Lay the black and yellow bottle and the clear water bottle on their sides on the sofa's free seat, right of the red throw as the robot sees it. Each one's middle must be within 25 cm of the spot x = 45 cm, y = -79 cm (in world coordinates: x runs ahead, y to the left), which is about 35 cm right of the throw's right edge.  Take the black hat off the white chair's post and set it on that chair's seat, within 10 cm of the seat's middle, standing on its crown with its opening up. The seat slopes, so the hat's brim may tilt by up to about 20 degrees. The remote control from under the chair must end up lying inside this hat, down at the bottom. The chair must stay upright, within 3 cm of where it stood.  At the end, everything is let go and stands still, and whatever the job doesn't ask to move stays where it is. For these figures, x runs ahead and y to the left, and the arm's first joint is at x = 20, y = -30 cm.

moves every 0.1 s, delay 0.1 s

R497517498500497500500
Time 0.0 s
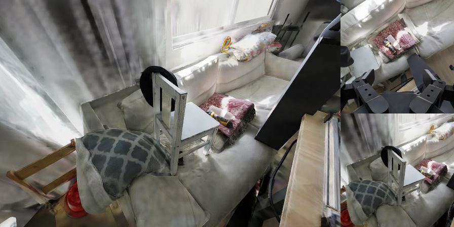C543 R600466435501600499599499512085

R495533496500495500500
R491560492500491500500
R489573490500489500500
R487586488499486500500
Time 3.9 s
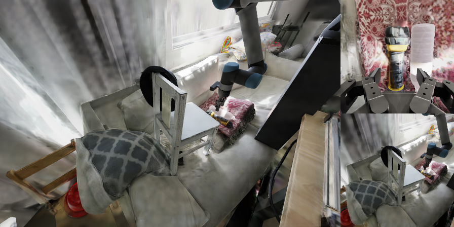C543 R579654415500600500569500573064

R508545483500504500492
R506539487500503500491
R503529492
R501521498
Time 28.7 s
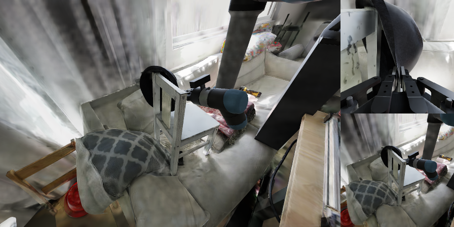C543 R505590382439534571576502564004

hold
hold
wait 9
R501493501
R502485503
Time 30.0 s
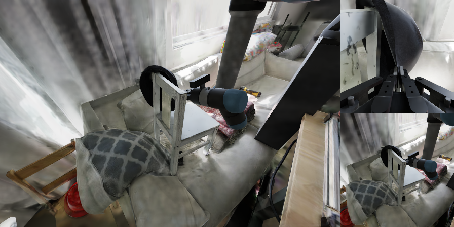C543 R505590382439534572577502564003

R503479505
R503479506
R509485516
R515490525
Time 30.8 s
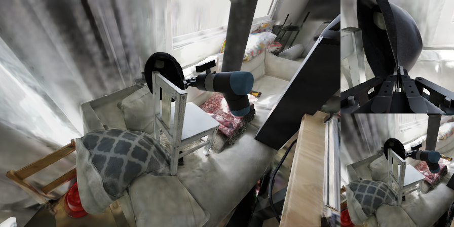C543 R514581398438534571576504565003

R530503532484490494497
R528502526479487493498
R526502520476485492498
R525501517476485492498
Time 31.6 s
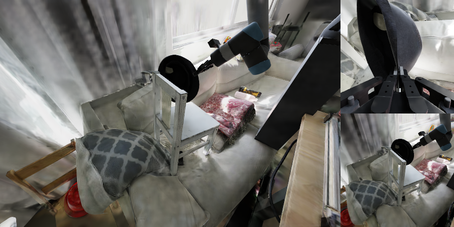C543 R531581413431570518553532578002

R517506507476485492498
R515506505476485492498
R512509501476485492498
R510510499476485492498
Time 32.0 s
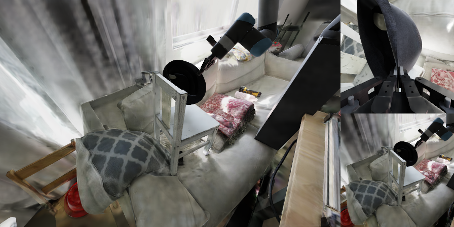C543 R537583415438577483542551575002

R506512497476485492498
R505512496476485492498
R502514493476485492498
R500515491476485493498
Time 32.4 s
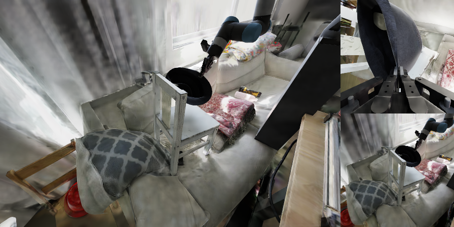C543 R538587413453572449535568564002

R497517489476485493498
R497518488476485493498
R498519486476485492498
R498520486476485492498
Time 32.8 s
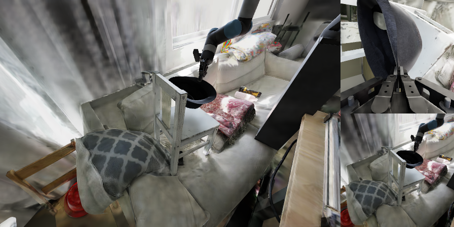C543 R537593410470556423531582548002

R498522487480488493498
R499523488484490495498
R500524490491494497498
R500524492494496498498
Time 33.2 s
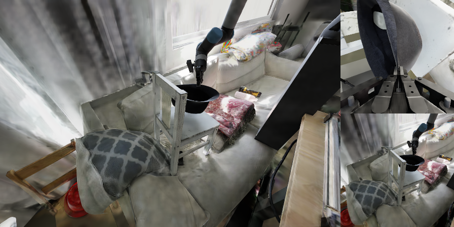C543 R535600407484540410531589534002

R501524493498499498498
R501523493
R502515494
R502508495
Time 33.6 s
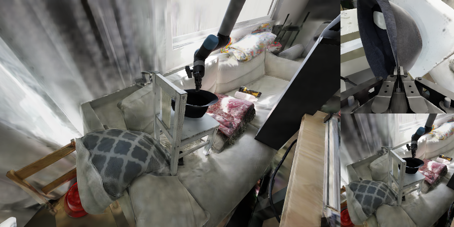C543 R534607406485540409531589534002

R503503495
R503503496
R503503496
R502502497
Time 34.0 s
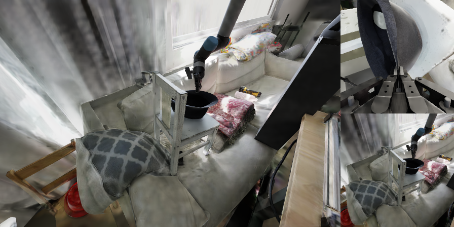C543 R535607406485539409532589533002

R502501498
R501501498
hold
hold
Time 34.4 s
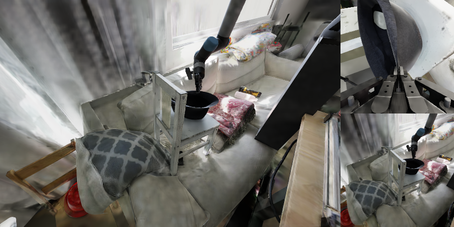C543 R535608405486539409532589533002

hold
hold
R500500501500500500533
R500500501500500500533
R500500500500500500533
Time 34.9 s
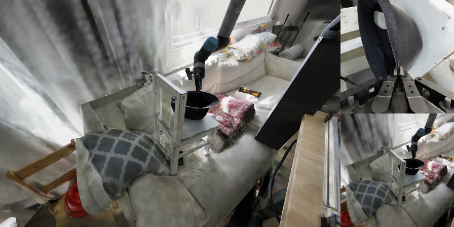C543 R535608405486539409532589533013

R500500500500500500522
R500500500500500500510
hold
hold
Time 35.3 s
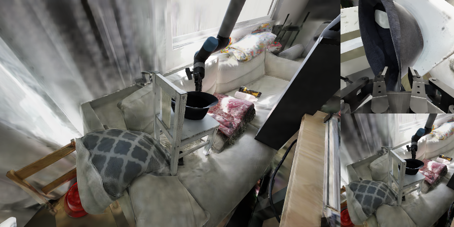C543 R535608405486539409532589533035

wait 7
R502495511500500500505
R504491522500500500505
R511486528507498501510
R516485527514496502506
R525485515527493503505
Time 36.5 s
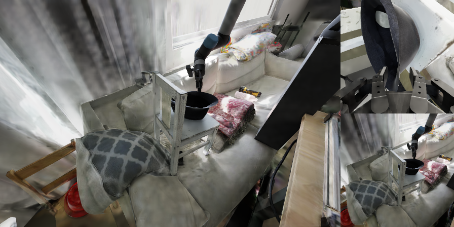C543 R540604413488548413530585543045

R529488505535492504500
R533489495541491504500
R533490493541491505500
R534491488541492503500
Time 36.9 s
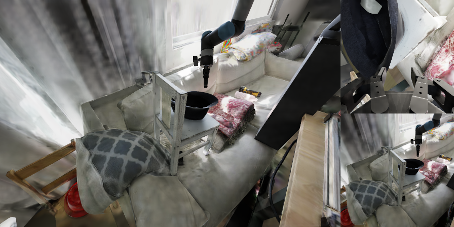C543 R550601413493580440521560577045

R535492483542493503500
R537495467540500500500
R539498454538506500500
R535504438526517498500
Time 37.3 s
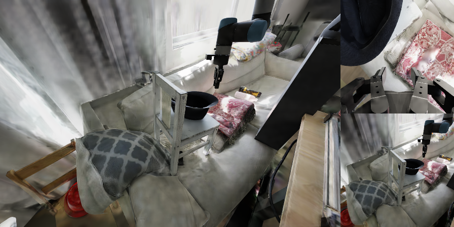C543 R566600399493599491521510597045

R529509432516523497500
R518516426506528498500
R513521425503529499500
R501530428502527502500
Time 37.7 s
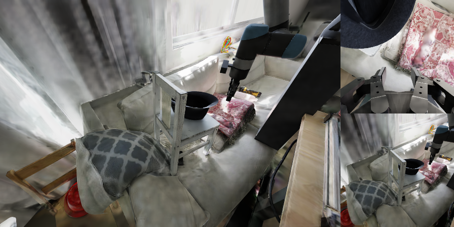C543 R572604377494600503548500588045

R493535431504524504500
R479543438506518506500
R474546442507515507500
R466550449509510509505
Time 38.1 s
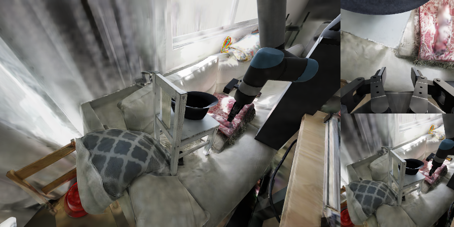C543 R565621351489599512570499571045

R463551453510508510505
R459554459511506510506
R459555462511506510500
R458556468512505510500
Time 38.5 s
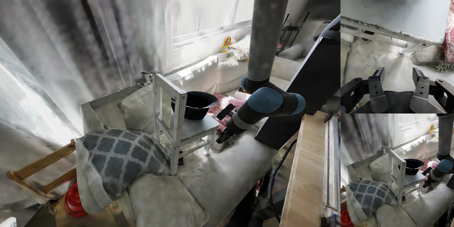C543 R550641336478594527576499565051

R459557473512504511500
R462554482512503510500
R466550487511503510500
R468548493511502509500
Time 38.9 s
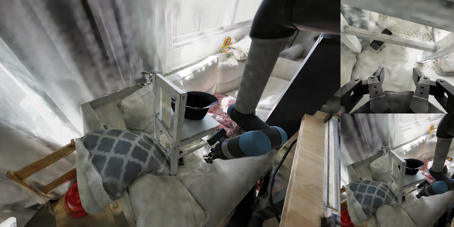C543 R537660330468585541579500562051

R468548495511502510500
R469548500512501509500
R469547503513501509500
R474541505511501508500
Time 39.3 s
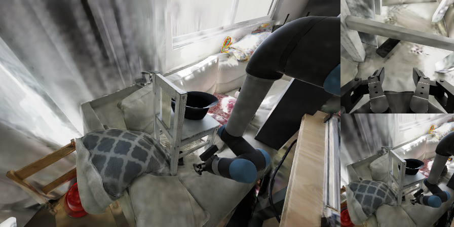C543 R525677330459574554580500560051

R478535504509501507500
R488519502505500504500
R494508500
hold
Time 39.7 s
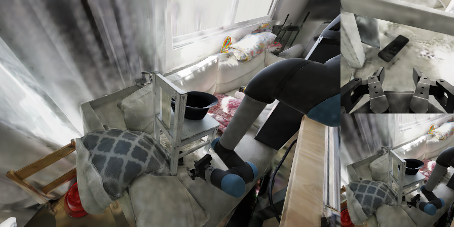C543 R521684331456568559580500560051

hold
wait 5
R499500508508500496506
R498500516516499493506
R497501524524499489512
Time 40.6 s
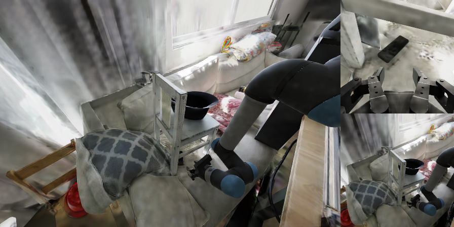C543 R520684334460563566579488560057

R497501527526499488507
R495501525521499490508
R493500521514499494500
R490501517506500498500
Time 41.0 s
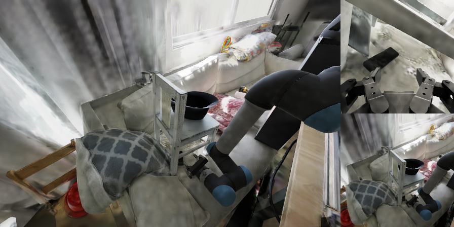C543 R519684342464550579576466556065

R489501516
R490502513
R491502512
R493503506
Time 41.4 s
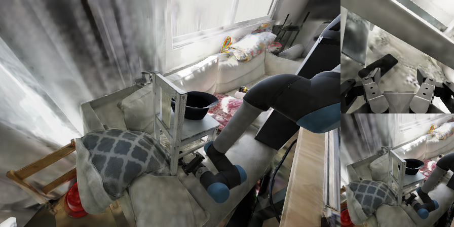C543 R514685346465548580576465555065

R495503503
R497504500
R497504500
R497505500
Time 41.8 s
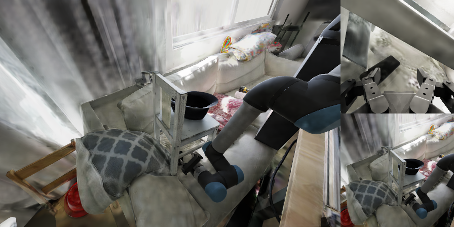C543 R513685346465548580576465555065

R498505500
R500504501
R501503501
R502503501
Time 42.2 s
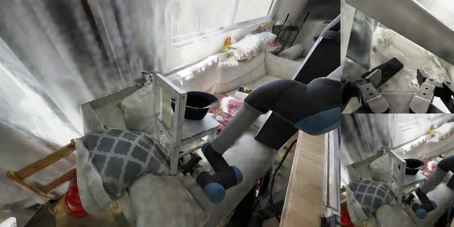C543 R512686346465548580576465555065

R501502501
R502502501
R502502501
R501502501
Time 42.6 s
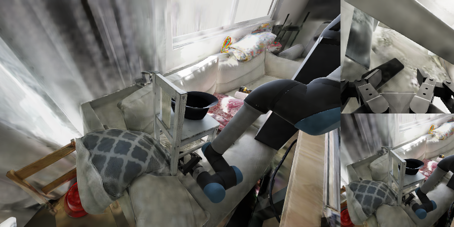C543 R512686346465548580576465554065

hold
hold
hold
hold
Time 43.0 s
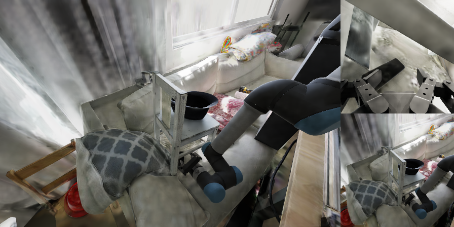C543 R512686346465548580576465555065

R506502502
R511502504
R515503506
R514502505
R513502505
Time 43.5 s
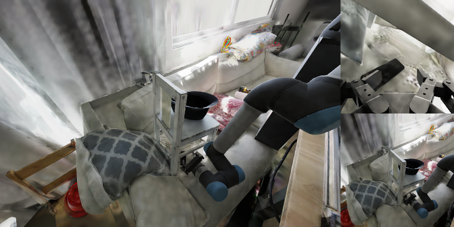C543 R517688348465548580576465554065

R513501504
R513501504
R513501504
R513498502
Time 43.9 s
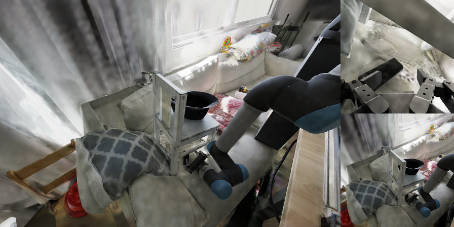C543 R523689350465549580576465554065

R513496499
R511492492499502502500
R507490487497505504500
R499492481492514512495
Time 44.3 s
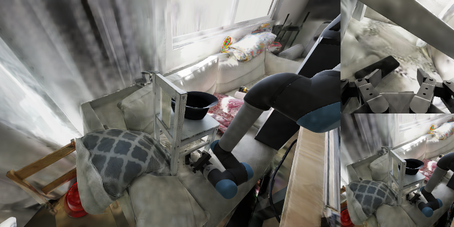C543 R527687348467549581578466553065

R492496478487521518495
R486500474484527525490
R485501473483529526495
R485500476485526523493
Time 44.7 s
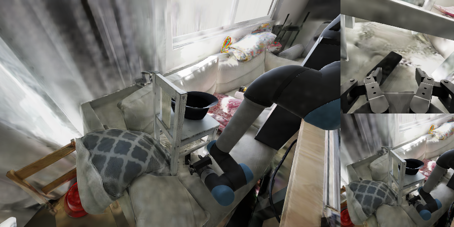C543 R525688341477556580595496530055

R487499480487521518500
R490497488493511510500
R493496494497504505500
R495496498
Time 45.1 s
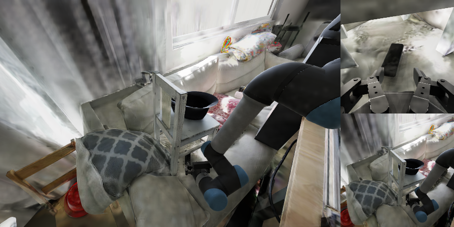C543 R523689336483562577599513511053

R495496498
R495496498
R496497499
R497497499
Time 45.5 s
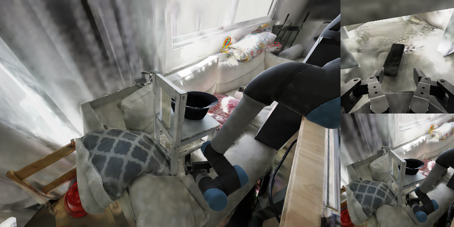C543 R522688336482562577598513512053

R498498499
hold
hold
hold
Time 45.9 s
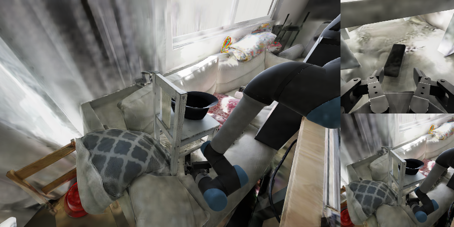C543 R522688336482562577598513512053

R492506502
R485512505502500501500
R485515509
R493514513
R498513515
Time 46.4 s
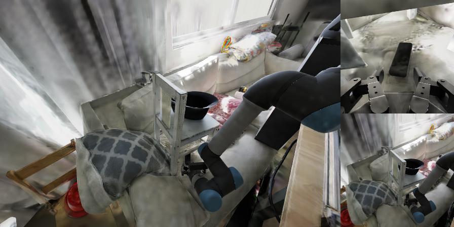C543 R517692338481560578598515512053

R499513516
R501509511
R502506507
R503502503
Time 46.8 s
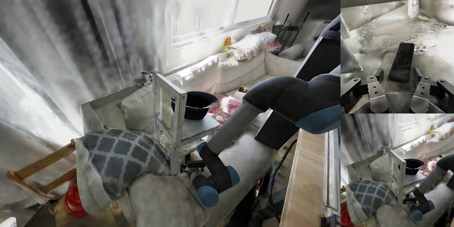C543 R516694341481560578598515512053

R502501503
R503500503500501499460
R501499502500501499460
R501497502500501499460
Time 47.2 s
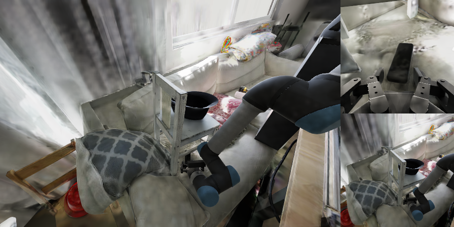C543 R517694341482560578598514512040

R500497502500500500460
R500496502500500500460
R499496501500500500460
R501494500
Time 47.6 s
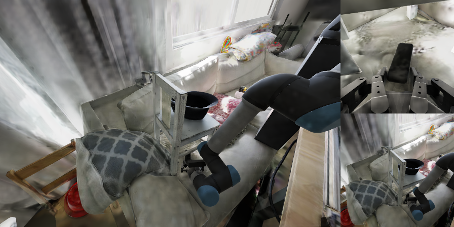C543 R517693341482560578598514512040

R502492499
R505491496
R506491494
R505494495
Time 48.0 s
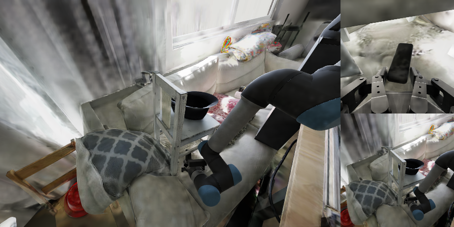C543 R519690340482560578598514512040

R502497498
hold
hold
hold
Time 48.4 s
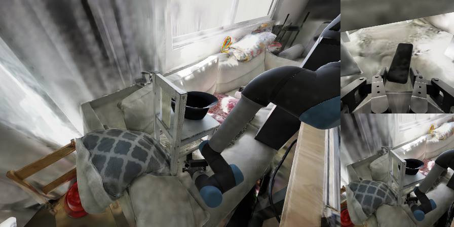C543 R519689340482560578598514512040

R506492492497491497490
R513484486495482495490
R522474479491474491490
R524471477489473490490
R533465475486473486490
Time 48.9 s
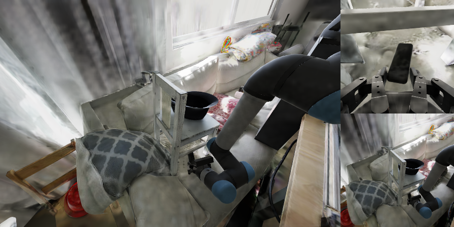C543 R526682334469569565593507536040

R538461473483474485490
R541452477483478484490
R538447481484482485490
R531436492490487489490
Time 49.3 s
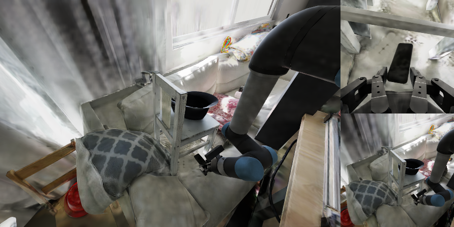C543 R540666325469586540580501561040

R525429499494490493490
R517423507498492498490
R513422510500493500490
R512421512501494502490
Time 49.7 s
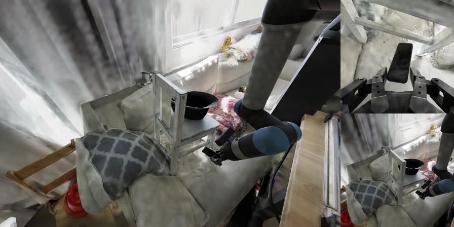C543 R548639326469590531572500570040

R512421512501494502490
R512421512501494501490
R511421512502494501490
R511421511502494501490
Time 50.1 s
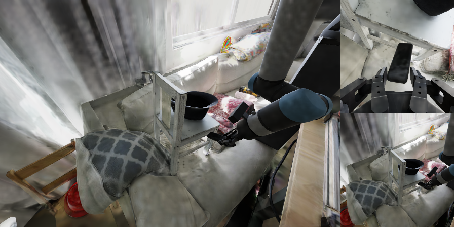C543 R552611329465589530566500575040

R511421512501494502490
R509422516501493502490
R508423521501492503490
R499435535500488505490
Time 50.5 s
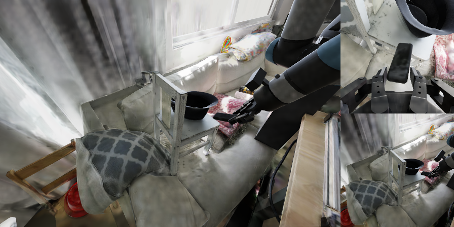C543 R556579336459587528558501582040

R491446547498485507490
R480472559497483508490
R476488562497482508490
R472509563496483508490
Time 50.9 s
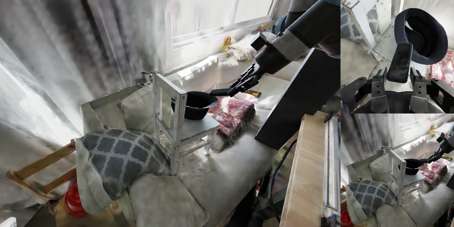C543 R550568353447583516542509590040

R473516562496483508490
R472522560496484507490
R473521558496484507490
R477518549496487506490
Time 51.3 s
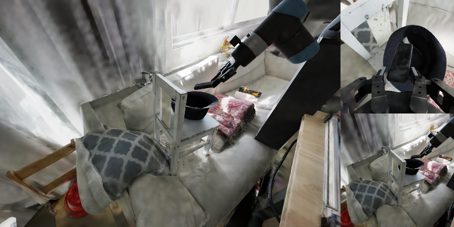C543 R540574375438578500521516596040

R482515540497490505490
R491510521499495503490
R497506510
R501503500
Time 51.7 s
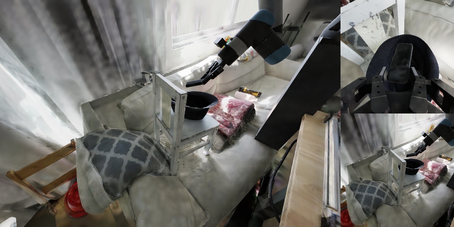C543 R535577385434575493511519597040

R501502501
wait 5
R495514501
R490528502
R486542501500501501490
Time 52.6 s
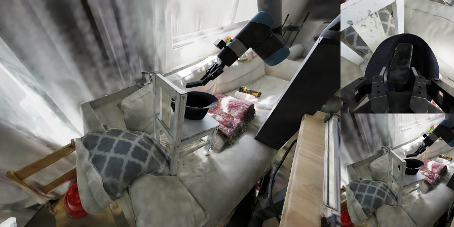C543 R533582385434575493511519597040

R487545499
R491546495
R495545492
R499537491
